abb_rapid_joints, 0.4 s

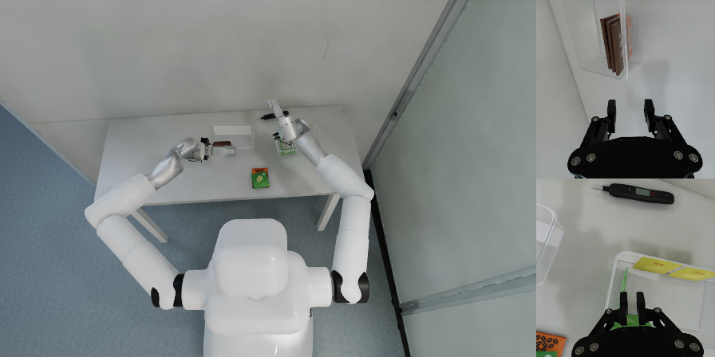R joints 84 14 -82 -54 99 59 -34, 681 -98 128, 55 4 -84, 34 -92 18, 10. L joints -97 46 99 -92 -6 40 -53, 585 214 163, 56 -5 -83, -82 7 -56, 31. Camera -126 -22 1251, 46 -1 -89, -2 -100 0
T_ROB_R: MoveAbsJ [83.9,14.5,-82.1,-53.8,99.1,58.7,-34.0], vmax, fine, tool0;
T_ROB_R: g_MoveTo 9.6;
T_ROB_L: MoveAbsJ [-96.8,46.2,98.5,-92.0,-6.0,39.8,-53.2], vmax, fine, tool0;
T_ROB_L: g_MoveTo 31.1;

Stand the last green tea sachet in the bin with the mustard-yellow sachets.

T_ROB_R: MoveAbsJ [83.9,14.7,-82.2,-53.9,99.0,58.7,-33.9], vmax, fine, tool0;
T_ROB_R: g_MoveTo 8.5;
T_ROB_L: g_MoveTo 31.0;
